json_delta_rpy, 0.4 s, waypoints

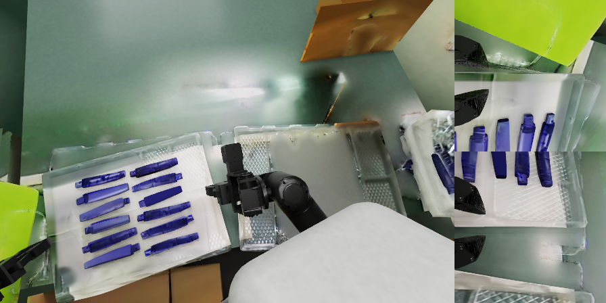R 353 72 47, 35 28 -89, 11 -96 -26, 31. L 281 616 46, 54 -14 -83, 16 -95 26, 30. Camera 162 71 859, 35 -7 -93, -19 -98 0

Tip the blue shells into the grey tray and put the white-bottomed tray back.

{"right": {"position": {"x": -1.5, "y": 4.4, "z": -2.8}, "rotation": {"roll": -0.3, "pitch": 0.3, "yaw": -0.1}}, "left": {"position": {"x": 0.3, "y": 2.7, "z": -3.4}, "rotation": {"roll": 0.0, "pitch": 0.2, "yaw": 0.3}, "grip": 0.32}}
